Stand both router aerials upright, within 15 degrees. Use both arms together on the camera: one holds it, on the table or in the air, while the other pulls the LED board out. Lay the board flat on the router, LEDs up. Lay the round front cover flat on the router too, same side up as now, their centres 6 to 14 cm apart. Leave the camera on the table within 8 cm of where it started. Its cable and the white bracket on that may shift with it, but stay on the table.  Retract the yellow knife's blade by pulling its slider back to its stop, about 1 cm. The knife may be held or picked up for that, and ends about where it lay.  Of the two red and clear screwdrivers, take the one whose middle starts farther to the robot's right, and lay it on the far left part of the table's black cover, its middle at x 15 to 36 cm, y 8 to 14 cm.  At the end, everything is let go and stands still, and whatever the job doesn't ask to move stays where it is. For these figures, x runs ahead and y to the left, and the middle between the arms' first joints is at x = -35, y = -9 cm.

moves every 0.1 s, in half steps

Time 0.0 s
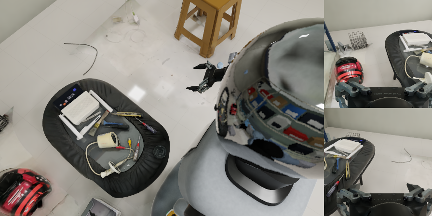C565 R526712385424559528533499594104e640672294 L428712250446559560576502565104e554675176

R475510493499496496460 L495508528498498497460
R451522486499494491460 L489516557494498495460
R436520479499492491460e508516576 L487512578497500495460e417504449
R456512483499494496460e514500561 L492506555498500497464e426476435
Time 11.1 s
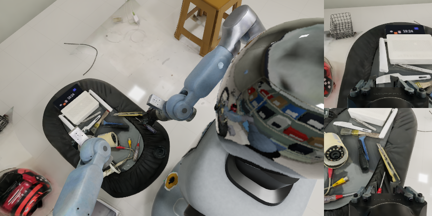C565 R477749353449584522537498593031e572652399 L405748336449572546567500574029e435662216

R540490464501524504500 L493504505511500512478
R541494458498518504500 L497510500507500510485
R523496471497510502500 L500508500
R521498478498510501500e502524489 L500502503
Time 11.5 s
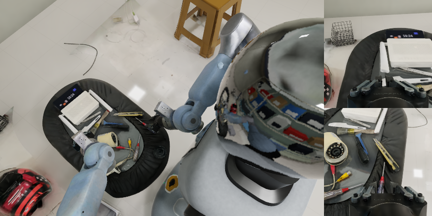C565 R483748348451582528548499588031e571658397 L404748336445567550567501574010e436663215

R520494480500512503500e501528487 L498494504
R523498476500510503500 L496492505
R516496484500508503500 L498494504
R514498485498506501500 L497494502
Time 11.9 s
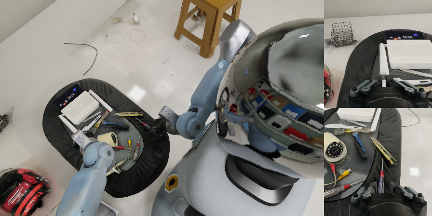C565 R487747345452582532554499584031e571662395 L404747336445567550568501574010e435663215

R511498487 L498496501
R511498487498504501500 L497494502
R510498490498506501500 L498496501
R509498489500506503500 L497496502e505508497
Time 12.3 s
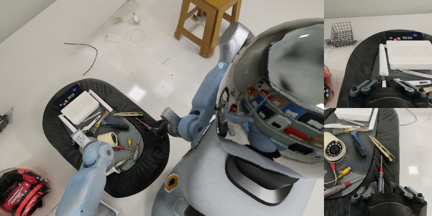C565 R489747344452581533557499582031e571664394 L404747337445567550568501574010e435663215

R507498490 L497496502
R507500490
R502498496
hold
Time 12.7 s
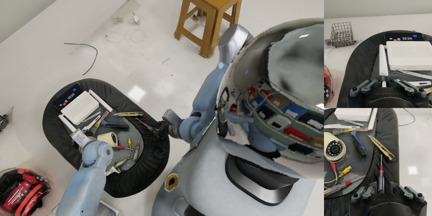C565 R490747343452581534558500582031e570665393 L403746337445567550568501574010e436663215

hold
R490518503500504500500 L492474506
R481538508 L485448513
R483540510500504500500 L474428526
R488532511 L469430529
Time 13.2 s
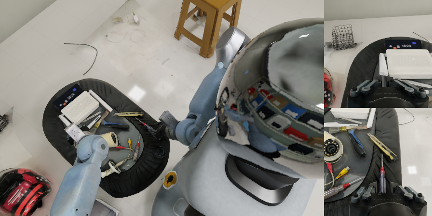C565 R487752344453581535560500580031e568667392 L401739339445568549568501574010e434661216

R490522507 L471442525e496494508
R491518509 L466448532e496498515
R492514506 L460454536
R492514506 L458452537
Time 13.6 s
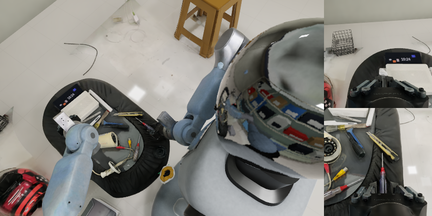C565 R485756346453581536560500580031e568668391 L394727346445567549568501574010e433659220

R495508503499502498477 L453458541
R498502501499502498477e505506497 L449464546
R499498498500500500485e508506497 L458474535
R502500499500500500492 L459482532e499502530
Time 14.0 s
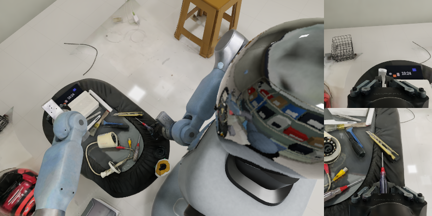C565 R484757346454581535560500580018e568669391 L385721354445567550568501574010e431657227

R501500502500500500492 L457490536e501504536
R500500503500500500492 L463492531
L471494521
R497480500 L498480494500500500540
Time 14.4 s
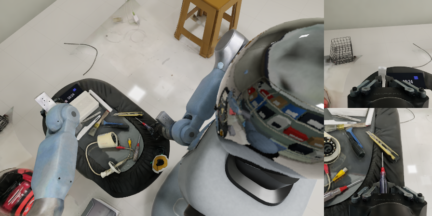C565 R484756346454581535560499580018e568669391 L380720359445567550568501574015e431657231

R494460499 L521462470500500500540
R481456494 L518452453502500499539
R471464491 L506450449502502499521
R467468489 L494450443501500502510
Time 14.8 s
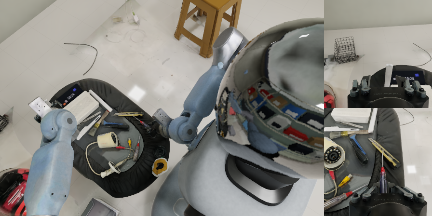C565 R481749345454581536561499580018e565668391 L381711349445568549567501574059e430653221

R475478493 L497466465
R475478493 L500468466
R470476489 L498460452e498462452
R462468488 L488450442e498454442
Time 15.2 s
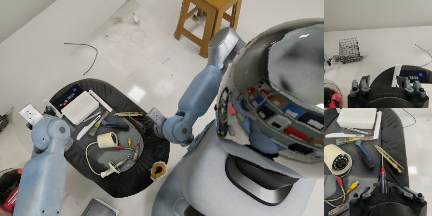C565 R476744343454581535560499580018e560668391 L380704339445567549567500574060e430648212

R475478493 L494464465
R474478494 L498468462
R470476492 L498462452
R463470490 L490452445
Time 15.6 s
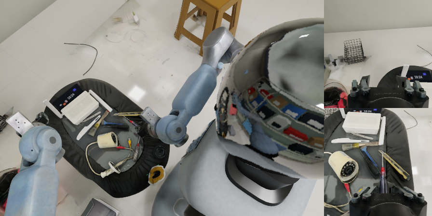C565 R471740341454582535560500580018e554666390 L379697330445567549567501574060e431643203

R472478495 L496464464
R474480499 L498470470
R482486496 L499474471e506466471
R480484497 L496474474e506464474
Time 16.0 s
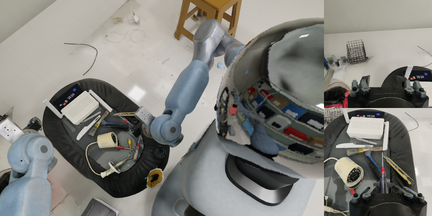C565 R467737341454581535560500580018e546659392 L378692324445567550567500574060e433638196

R484488499 L496480478
R488490497e471472501 L500484483
R490492497e470468502 L501488484
R489492498 L500490490
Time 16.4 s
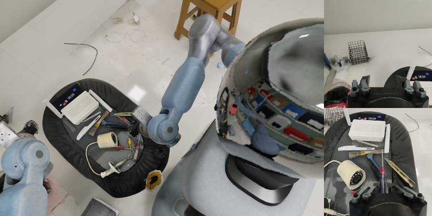C565 R465735340454581535560500580018e540654392 L377689319445567550567501574060e434635193

R492494499 L500490490
R493496497e476472500 L501490492e501476492
R493494497e470464499 L500490493e501474492
R490492500 L499492491
